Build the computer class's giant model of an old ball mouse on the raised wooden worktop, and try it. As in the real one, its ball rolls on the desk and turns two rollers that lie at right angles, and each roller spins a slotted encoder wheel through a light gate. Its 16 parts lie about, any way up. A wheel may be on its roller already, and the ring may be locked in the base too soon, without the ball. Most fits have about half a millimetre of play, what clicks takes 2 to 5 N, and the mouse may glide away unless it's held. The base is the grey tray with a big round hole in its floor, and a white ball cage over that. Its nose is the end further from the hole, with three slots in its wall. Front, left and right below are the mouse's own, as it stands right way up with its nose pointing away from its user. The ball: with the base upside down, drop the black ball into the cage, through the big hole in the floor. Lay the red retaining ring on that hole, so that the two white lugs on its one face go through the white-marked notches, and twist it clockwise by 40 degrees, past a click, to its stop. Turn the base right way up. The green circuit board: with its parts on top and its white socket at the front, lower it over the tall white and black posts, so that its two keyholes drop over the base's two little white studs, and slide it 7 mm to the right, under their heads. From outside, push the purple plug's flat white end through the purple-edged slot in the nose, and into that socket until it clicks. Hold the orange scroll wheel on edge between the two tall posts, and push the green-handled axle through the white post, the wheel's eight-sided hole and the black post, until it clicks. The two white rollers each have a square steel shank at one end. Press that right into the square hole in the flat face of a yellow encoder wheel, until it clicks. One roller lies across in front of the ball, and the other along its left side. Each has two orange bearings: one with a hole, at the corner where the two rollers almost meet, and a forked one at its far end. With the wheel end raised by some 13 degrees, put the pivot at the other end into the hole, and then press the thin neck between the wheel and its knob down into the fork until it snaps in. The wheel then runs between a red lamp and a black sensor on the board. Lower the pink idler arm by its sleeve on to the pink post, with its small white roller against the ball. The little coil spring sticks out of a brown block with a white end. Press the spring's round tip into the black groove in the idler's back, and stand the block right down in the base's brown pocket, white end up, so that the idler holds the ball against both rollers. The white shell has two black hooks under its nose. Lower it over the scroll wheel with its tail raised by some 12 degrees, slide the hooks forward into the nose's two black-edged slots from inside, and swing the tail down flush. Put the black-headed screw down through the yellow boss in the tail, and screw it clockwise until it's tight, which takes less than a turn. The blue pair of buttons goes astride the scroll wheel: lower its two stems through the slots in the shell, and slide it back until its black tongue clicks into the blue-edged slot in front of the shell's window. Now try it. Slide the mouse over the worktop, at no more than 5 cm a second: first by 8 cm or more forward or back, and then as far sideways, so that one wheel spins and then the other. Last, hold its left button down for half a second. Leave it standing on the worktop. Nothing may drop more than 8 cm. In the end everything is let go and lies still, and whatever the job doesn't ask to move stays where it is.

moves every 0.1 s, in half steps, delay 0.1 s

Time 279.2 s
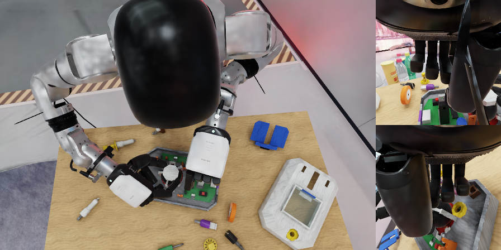C567 R484667285570551549557500418043e416615323 L503657280464593497540518590030e546616353

L501502421501492496507
R500500500500498500490 L504520428514492498506
R498500500500494500490 L508532428522492501506
R498500502500492500490 L511534439524492503505
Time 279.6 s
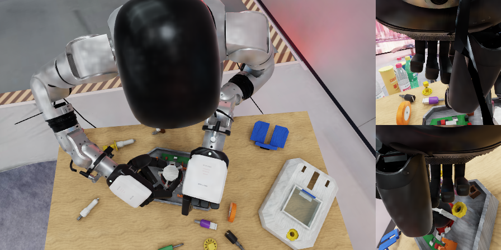C567 R484667284570551550558500418043e417615322 L502657266467594497538516591033e543623341

R499500506500488500490 L515540448531494506505
R501500508500486498490 L517538454533498507505
R501500510500486498490 L513528465527498506505
R500500514502486498490 L515526476525498506505
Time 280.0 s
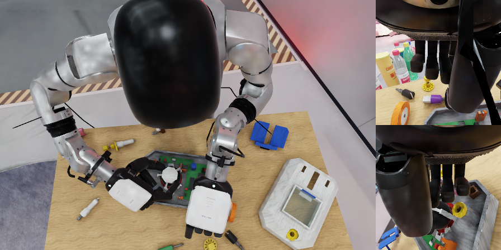C567 R484667283568552553561500421043e417615320 L503663257464592513536501593033e541626327

R500498512500488498490 L515524478523500505505
R500498512500486498490 L514520474523500505505
R502498514502488498490 L511512477516500504505
R502498514502490498490 L509508481513498506505
